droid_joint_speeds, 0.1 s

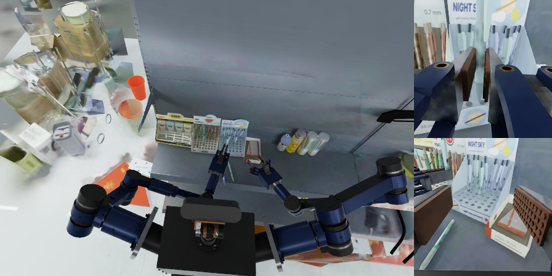R joints -45 22 -141 -44 59 116, 416 -216 148, 83 49 -26, 50 -87 -1, 59. L joints 36 103 -67 36 80 -113, 497 -66 114, 96 -25 -11, -25 -97 0, 8. Camera -187 9 1272, 54 2 -84, 8 -100 2

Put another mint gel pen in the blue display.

[0.00, 0.00, 0.00, 0.00, 0.00, 0.00, 0.20, 0.08, 0.18, 0.48, 0.24, -0.14, -0.22, 0.96]
